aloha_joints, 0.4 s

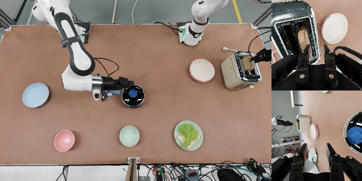R joints 47 27 -22 -100 87 116 -30, 538 -4 284, -12 89 -45, 7 -44 -89, 46. L joints 25 0 16 -120 -12 100 56, 369 793 269, -11 -37 -92, -16 -91 38, 34. Camera 832 25 1035, -32 0 -95, 1 100 0
[0.436, 0.002, 0.284, -2.089, -0.204, 1.751, 0.971, 0.39, 0.829, 0.472, -0.379, -1.753, 1.512, 2.016, -0.517, 0.52]

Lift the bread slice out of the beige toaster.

[0.486, 0.018, 0.334, -2.098, -0.246, 1.799, 0.888, 0.38, 0.795, 0.537, -0.309, -1.635, 1.694, 2.012, 0.015, 0.52]
